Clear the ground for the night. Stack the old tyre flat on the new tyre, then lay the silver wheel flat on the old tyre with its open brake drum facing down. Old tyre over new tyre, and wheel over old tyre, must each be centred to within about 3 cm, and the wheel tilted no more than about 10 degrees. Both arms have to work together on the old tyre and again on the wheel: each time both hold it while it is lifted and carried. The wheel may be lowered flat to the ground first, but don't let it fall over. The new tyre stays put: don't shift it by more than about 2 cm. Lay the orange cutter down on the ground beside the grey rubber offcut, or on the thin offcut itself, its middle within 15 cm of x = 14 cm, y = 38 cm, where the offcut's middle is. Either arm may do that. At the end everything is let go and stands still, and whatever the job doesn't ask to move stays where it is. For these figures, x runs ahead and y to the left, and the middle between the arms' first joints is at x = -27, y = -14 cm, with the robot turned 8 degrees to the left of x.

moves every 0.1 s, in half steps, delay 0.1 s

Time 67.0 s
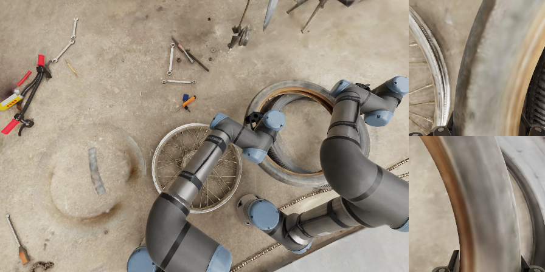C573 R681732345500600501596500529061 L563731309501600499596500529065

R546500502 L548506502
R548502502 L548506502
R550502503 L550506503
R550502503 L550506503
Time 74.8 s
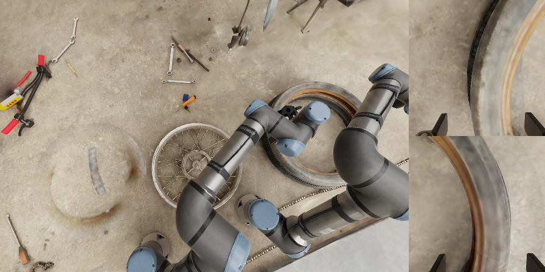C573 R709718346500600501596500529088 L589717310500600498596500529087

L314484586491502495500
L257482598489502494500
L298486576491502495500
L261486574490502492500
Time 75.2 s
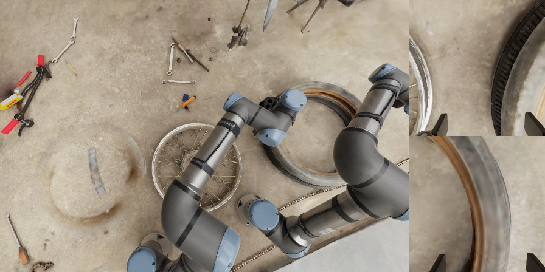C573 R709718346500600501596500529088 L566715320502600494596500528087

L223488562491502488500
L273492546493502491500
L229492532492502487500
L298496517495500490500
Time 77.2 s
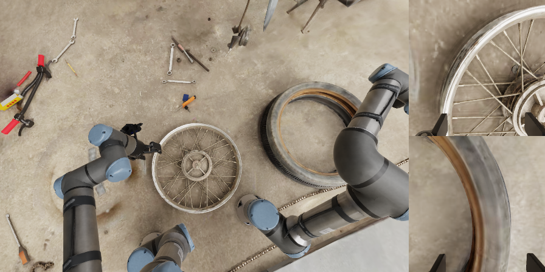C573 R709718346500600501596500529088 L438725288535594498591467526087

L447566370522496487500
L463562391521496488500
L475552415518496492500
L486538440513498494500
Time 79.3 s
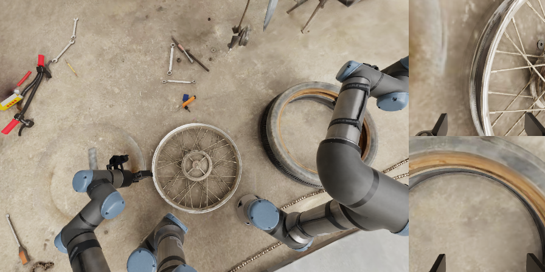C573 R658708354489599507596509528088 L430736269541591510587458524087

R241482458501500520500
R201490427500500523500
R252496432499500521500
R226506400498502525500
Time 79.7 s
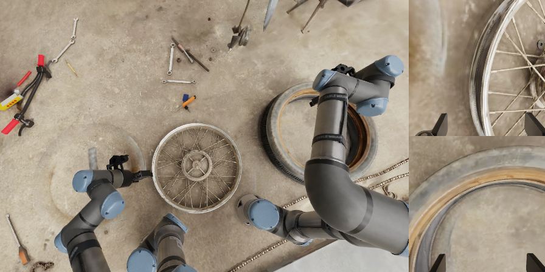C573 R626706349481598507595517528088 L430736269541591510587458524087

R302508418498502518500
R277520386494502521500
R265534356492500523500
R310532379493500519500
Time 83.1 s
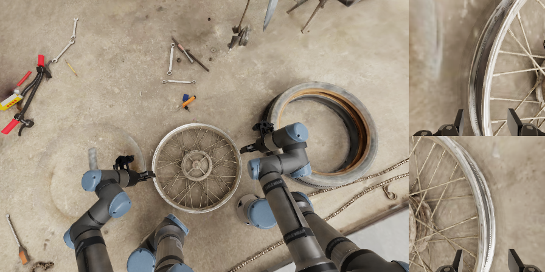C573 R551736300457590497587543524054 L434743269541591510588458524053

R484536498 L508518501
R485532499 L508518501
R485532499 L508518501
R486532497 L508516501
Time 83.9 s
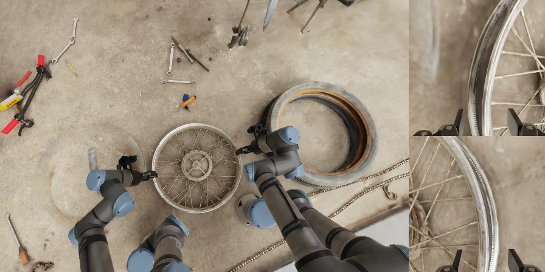C573 R547743300457590497587543524054 L435747270541591510588458524053

R492520499 L506512502
R492518499 L506510502
R494516500 L504510499
R494516500 L504510499
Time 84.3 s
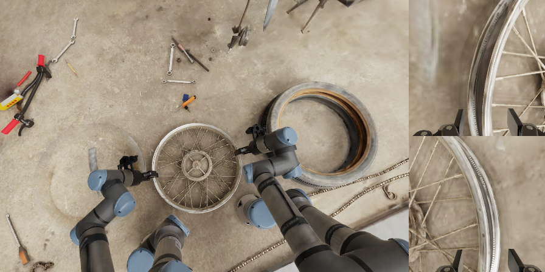C573 R546746300457590497587543524054 L436748270541591510588458524053

R494514500 L504508499
R494514498 L504508499
R496512499 L504506501
R496510499 L504506501
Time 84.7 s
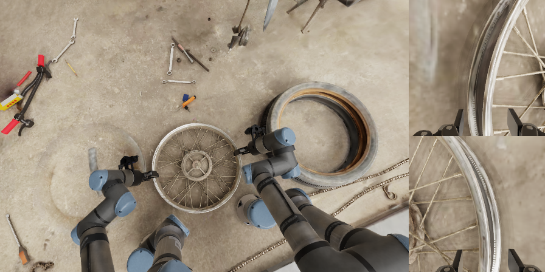C573 R546747300457590497587543524054 L436749270541591510588458524053

R496510499 L504506501
R496510499 L504506501
R496510499 L503506499
R496508499 L503506499
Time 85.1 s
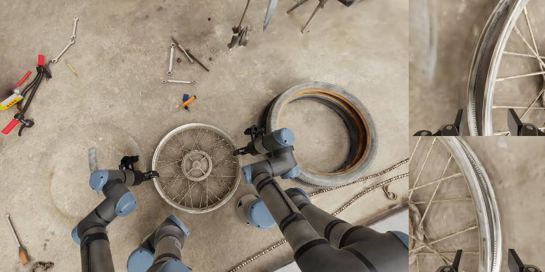C573 R545748300457590497587543524054 L436749270541591510588458524053

R498508499 L503506499
R498508499 L503506499
R498508499 L502506501
R498508499 L504506501
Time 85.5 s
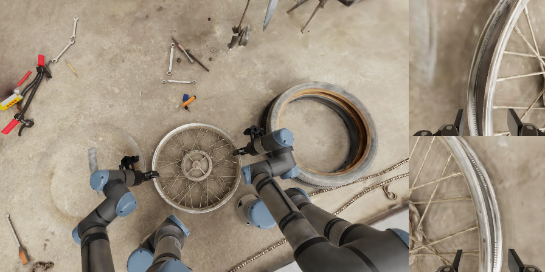C573 R545749300457590497587543524054 L436750270541591510588458524053

R496508501 L504506501
R498508499 L504504499
R498506499 L503504499
R498504499
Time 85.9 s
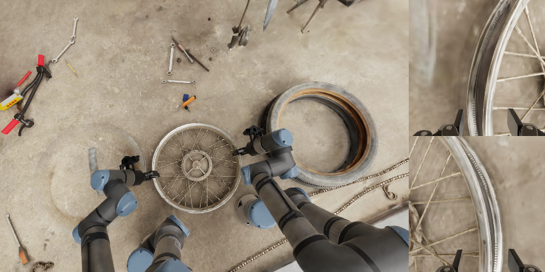C573 R544750300457590497587543524054 L437750270541591510588458524053

hold
hold
hold
R500502500500500500460 L500502500501500498460
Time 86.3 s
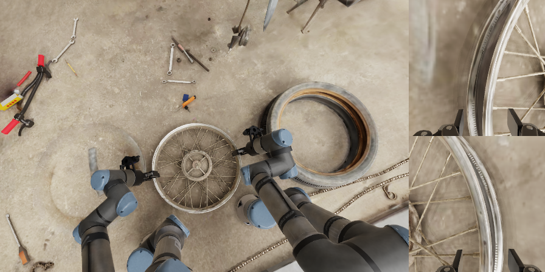C573 R544750300457590497587543524054 L437750270541591510588458524053

R502502501500500500460 L500500500500500500460
R502502501500500500460 L500500500500500500460
hold
R500500500500500500461 L500500500500500500460
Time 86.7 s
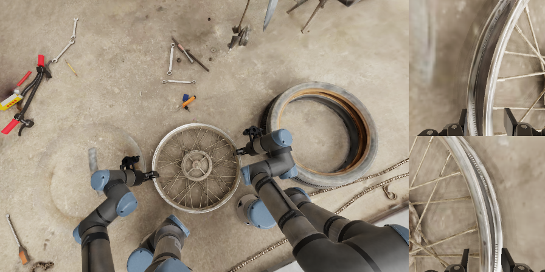C573 R544750300457590497587543524023 L437750270541591510587458524030

R500500500500500500477 L500500500500500500470
R500500500500500500486 L500500500500500500485
R500500500500500500486 L498500499500500500486
R500500500500500500487 L498500499500500500486
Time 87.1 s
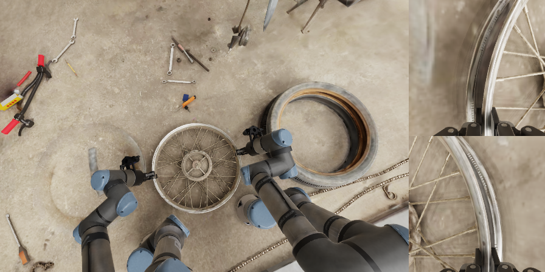C573 R544750300457590497587543524013 L437750270541590511587457524013

L498500499500500500486
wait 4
R498490499 L502490501
R496480499 L504480501
R502470501 L509470505
R506460506 L513462511
R510454512 L517456517
R514452514 L521456518
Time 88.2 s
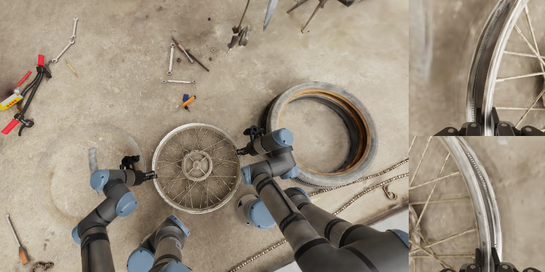C573 R545748299458591496588542523014 L438747270541591510587458524013

R516452514 L522454521
R514458514 L520460520
R509468510 L515470516
R504478508 L510478512
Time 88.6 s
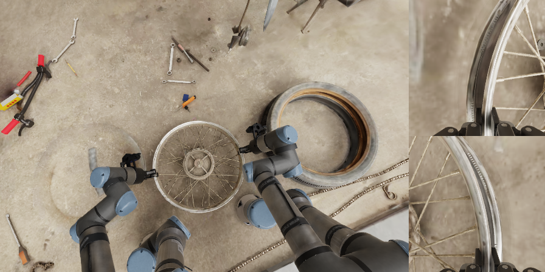C573 R548743301458591497588542523014 L440743272541591510587458524013

R498484506 L507486509
R497488503 L504490506
R495490502 L502492505
R495492502 L502494505
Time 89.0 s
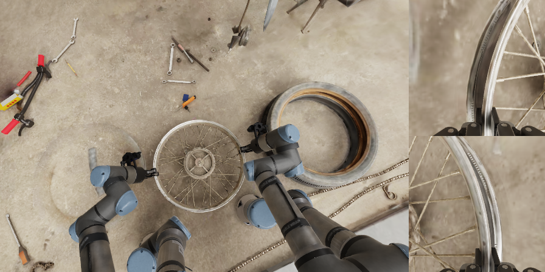C573 R548742301458591496588542523014 L441742273541591510588458524013

R495492502 L502494505
R494492504 L502494505
R494492504 L502494505
R494492504 L502494505
R494494504 L502494505
R495494502 L502494505
R495494502 L502494505
R495494502 L502494505
R495494502 L502494505
R502484507501502503490 L509486510502502501490
R509476510 L516478514
R516468514 L523470519
R519462518 L528466523503502499490
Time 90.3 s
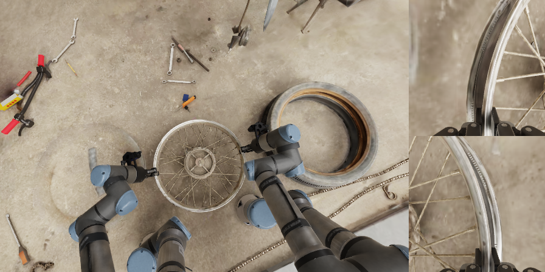C573 R549741301458591497588542523014 L442741273541591510588458523013

R523460519 L529462525
R523458519502502501490 L531462526501502498490
R523458519 L531460526
R520464516 L526466522
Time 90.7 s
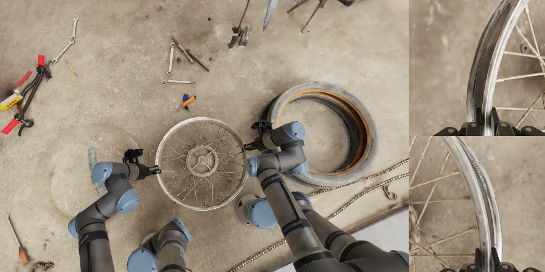C573 R553737303458591497588542522014 L445737276541591509588458523013

R522464516 L528466523501502498490
R522464516 L530466523
R526464518501502503490 L532466524503504499490
R526462518 L533464527
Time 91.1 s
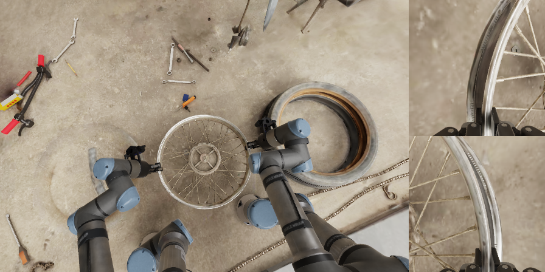C573 R556733305458591497588542522014 L448733278541591509588458522013

R527462518 L533464527
R527462518 L533462527
R527460518 L533462527
R528460516501502503490 L535462525
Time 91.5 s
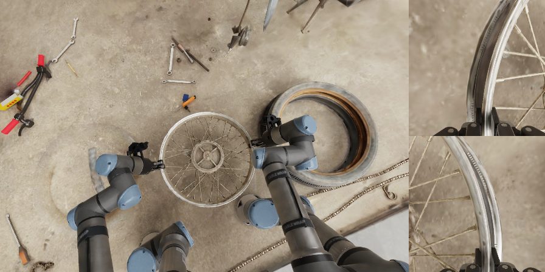C573 R560730307458591498588542521014 L451730281541591509588458521013

R528462516 L535464525500502500490
R528462516 L535464525
R530464517502502501490 L535464525
R530464517 L535464525501502498490
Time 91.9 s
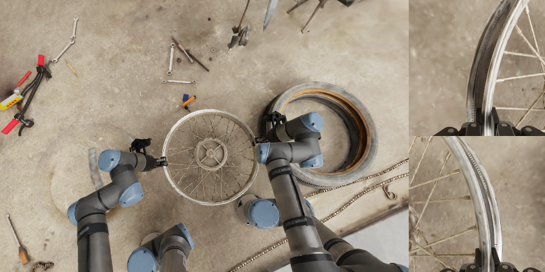C573 R564726308458591498589542520014 L455726284541591508589458521013

R530464517502502501490 L537464526
R530464517 L537464526503504499490
R532464518501502503490 L539464527
R532464518 L537464526
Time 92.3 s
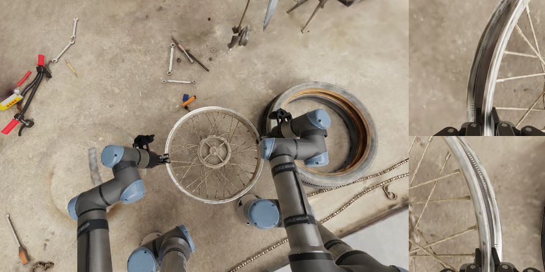C573 R568722310458591499589542519014 L459722286541591508589458520014

R533464516499502502490 L540466525
R533464516 L540466525
R533466516502504501490 L540468525501502498490
R535466515 L540468525
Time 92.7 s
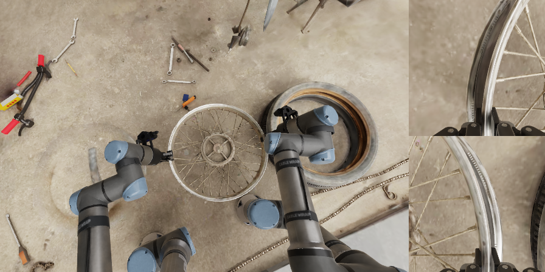C573 R572719312458591498589542518013 L463719289541591508589459519014

R535468515 L542468526
R535468515 L542468524501504498490
R535468515 L542468524
R535468515499502502490 L542466524
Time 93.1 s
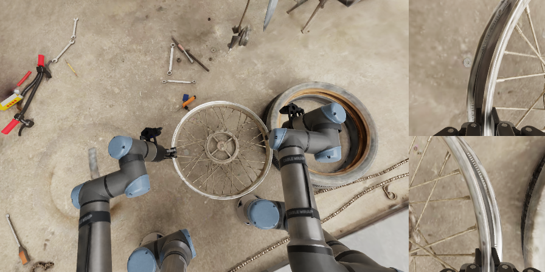C573 R576716313458591499589542518013 L467716291541591507589458519014

R529472513 L535472521
R529474513 L537472522
R532476511 L539474521
R534476512502502501490 L541474521503502499490
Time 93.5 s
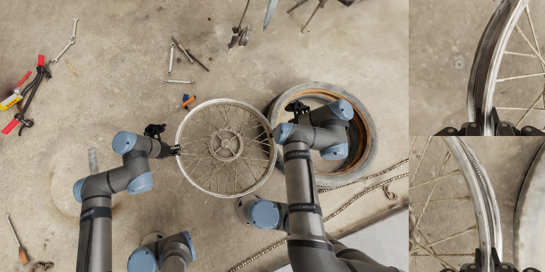C573 R581713314457591499589542517013 L471713294541591507589458518014

R536474513 L543474522
R538474514 L544474524
R540474514502502501490 L546472525503504499490
R540474512 L546472525
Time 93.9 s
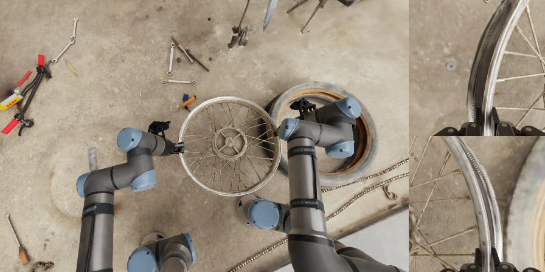C573 R585711315458591500589542516013 L475711295541591506589459517014

R540474512501504503490 L547472523
R541476510 L547476523
R541480510 L549478522503504499490
R543480511 L549480522
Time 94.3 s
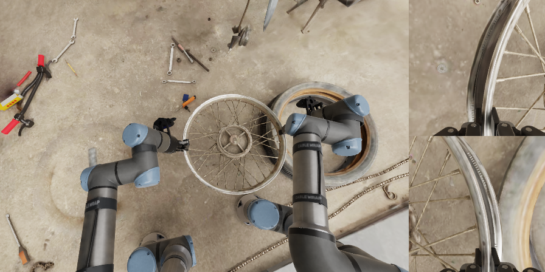C573 R591709317457590500589542515013 L481709298541591506590459516014

R543482509 L549480522
R543482509502502501490 L550482520
R543484509 L550482520501504498490
R538486507 L545484518
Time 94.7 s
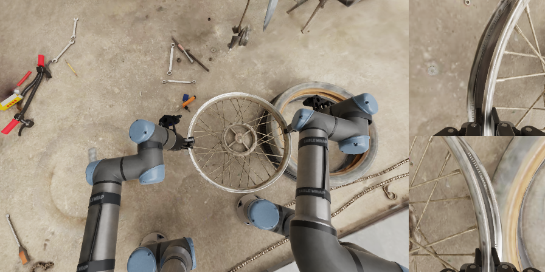C573 R596707318457590501590542514013 L486708300541591505590459515014

R538488507500504500490 L545486516
R538490505 L545488516
R543492505 L550490516
R545494505 L552492516503504499490
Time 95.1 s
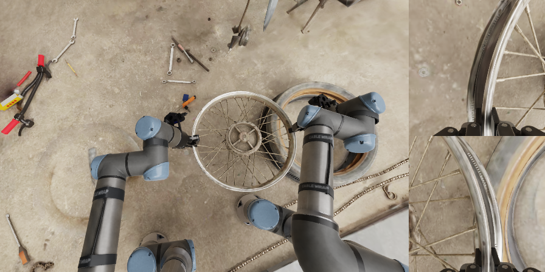C573 R601707318457590501590542513013 L491707301541591505590459514014

R545496504 L553492517
R547496504502502501490 L553492517
R545496504 L553492517
R545496504502504501490 L554494515
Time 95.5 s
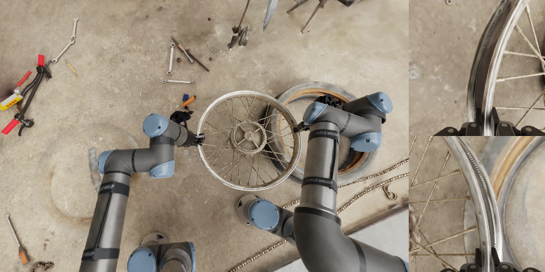C573 R607707318458591501590542512013 L497707303541591504590459513014

R545496504 L554494515503504499490
R545498504 L554494515
R545498504 L554494515
R547498504 L554494515
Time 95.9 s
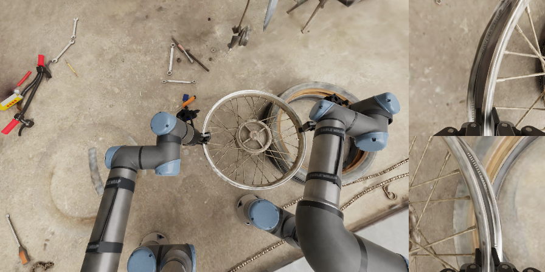C573 R613707319458591502590542511013 L503707305541591504590459512014

R547498504502502501490 L554496515503504499490
R547498504 L554496515
R548498502502504501490 L554496515
R537496503 L544494514
